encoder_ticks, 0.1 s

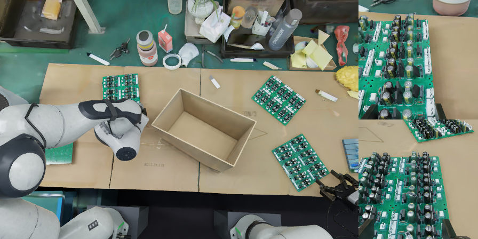R joints 20 -68 -115 -145 -27 140 -99, 241 -616 48, 70 41 -59, 51 -86 -1, 77. L joints 39 27 -45 -145 144 140 -144, 521 243 35, 72 13 -68, 16 -99 -2, 66. Camera 164 7 1073, 28 1 -96, 4 -100 0
2276,1280,734,399,1743,3640,920,77,2486,2353,1540,396,3688,3640,405,66

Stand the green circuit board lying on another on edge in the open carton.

2276,1280,734,399,1743,3640,920,78,2499,2287,1546,428,3532,3792,541,26
